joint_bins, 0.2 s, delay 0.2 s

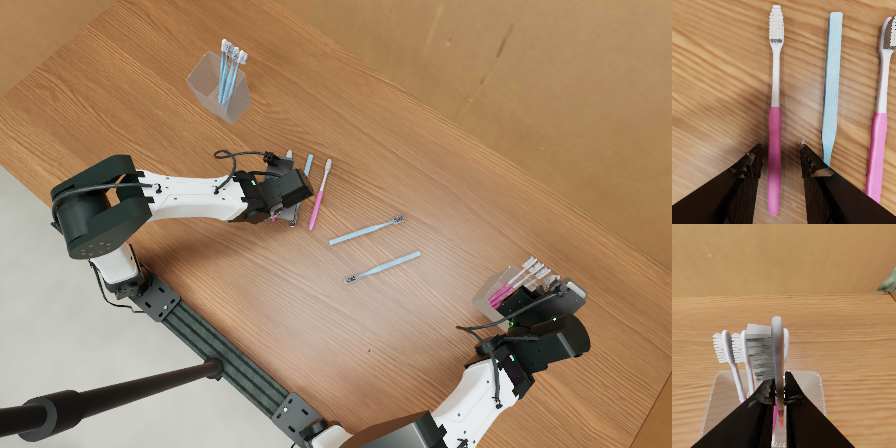R joints -23 105 64 4 -16 -13, 476 -411 144, 82 -6 -58, -6 -100 2, 4. L joints -27 107 54 -23 -19 -52, 340 138 17, 36 18 -91, 45 -89 0, 36. Camera 170 -147 946, 21 15 -97, 62 -79 1

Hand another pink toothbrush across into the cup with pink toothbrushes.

128 128 127 129 128 128 0 128 128 128 127 128 128 92
